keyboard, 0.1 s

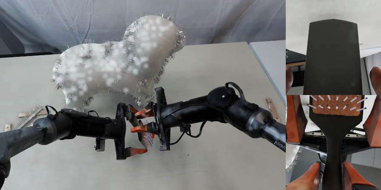R 4 498 245, -85 53 4, 4 15 -99, 23. L 14 588 256, 85 51 11, -4 -14 99, 98. Camera 701, 3 83 56, 100 -3 0

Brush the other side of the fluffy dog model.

R> f1 x23
